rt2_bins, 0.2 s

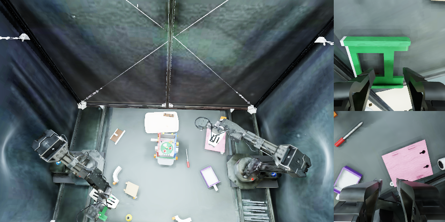R 147 -272 170, -1 -1 -100, 86 -51 0, 23. L -199 317 55, -35 15 -92, -40 -92 0, 44. Camera -212 12 1254, 44 -1 -90, 2 -100 2

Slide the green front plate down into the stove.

0 128 128 128 128 128 128 164 127 130 122 128 128 128 79
